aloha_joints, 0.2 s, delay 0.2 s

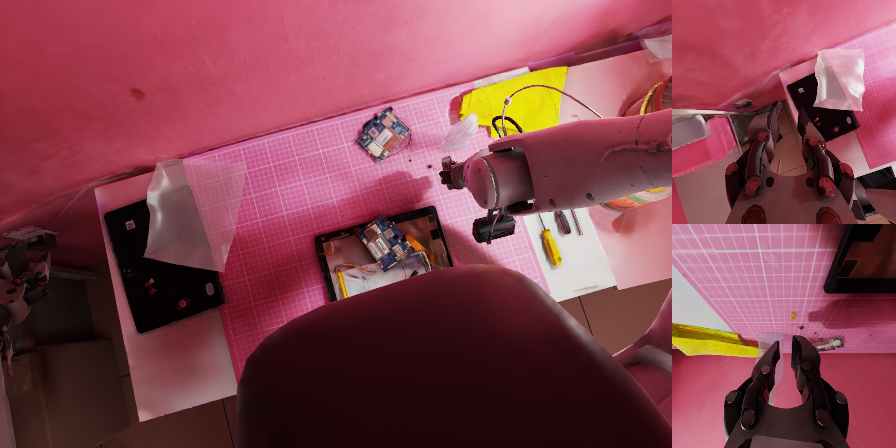R joints 30 -51 -70 -112 -122 -30 4, 374 -269 58, 29 0 -96, 0 100 0, 16. L joints 32 15 -9 -116 8 -7 -12, 384 424 218, 66 -24 -71, -34 -94 0, 21. Camera 189 13 1015, 15 -4 -99, -27 -96 0
[0.551, 0.255, -0.156, -2.022, 0.133, -0.117, -0.214, 0.17, 0.523, -0.896, -1.230, -1.959, -2.134, -0.529, 0.076, 0.13]

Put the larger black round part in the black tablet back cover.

[0.551, 0.255, -0.156, -2.022, 0.133, -0.117, -0.214, 0.18, 0.443, -0.969, -1.153, -1.872, -2.093, -0.538, 0.080, 0.12]
